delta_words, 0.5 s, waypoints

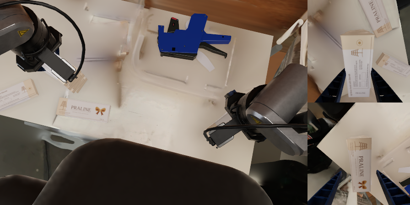R 220 798 108, 0 100 0, -58 0 81, 74. L -279 789 266, 0 100 0, -62 0 -79, 50. Camera 915, 0 98 19, 100 0 0

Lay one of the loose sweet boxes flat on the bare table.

R right 0 tipaway 0 close 1 L right 64 up 30 near 15 ccw 5 close 44
